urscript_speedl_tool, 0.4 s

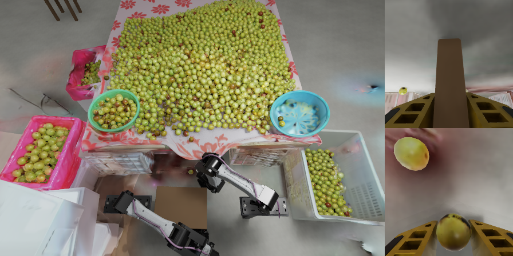R 58 1348 354, -28 87 41, 84 2 54, 33. L 30 1290 66, 2 79 62, -100 0 3, 28. Camera 1364, -1 88 48, 100 1 0

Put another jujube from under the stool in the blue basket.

speedl(in_tool([0.003, 0.001, -0.001, -0.01, 0.02, -0.01]), a=5) # right
rq_move(177) # right
speedl(in_tool([0.000, 0.000, 0.000, 0.00, 0.00, 0.00]), a=5) # left
rq_move(208) # left
